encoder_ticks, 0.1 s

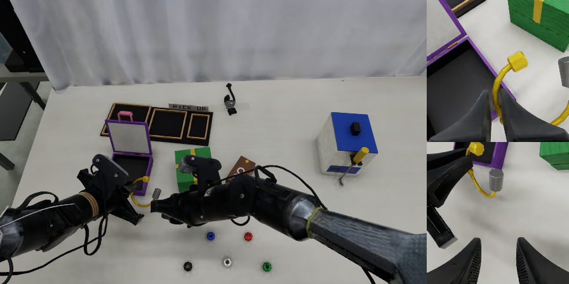R joints 47 113 -70 51 25 -2, 269 106 104, 13 63 -77, 20 -77 -60, 29. L joints -3 96 -27 41 -22 -12, 337 222 67, 65 -28 -71, -54 -83 -17, 5. Camera 75 18 655, 56 3 -83, 5 -100 0
2587,3332,1248,2623,2332,2023,29,2014,3146,1745,2518,1795,1915,5

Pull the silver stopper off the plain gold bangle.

2588,3341,1235,2652,2324,2010,28,2116,3196,1782,2707,1534,2001,0
